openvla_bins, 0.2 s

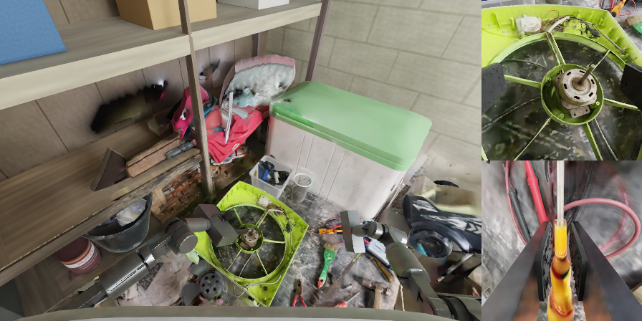R 473 337 1095, 2 30 95, 3 95 -30, 13. L -12 250 928, 61 16 77, 60 54 -59, 94. Base. Camera 1023, 1 -74 -67

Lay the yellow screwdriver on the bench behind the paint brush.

129 130 130 128 128 128 0 128 128 128 128 128 128 255 128 128 128
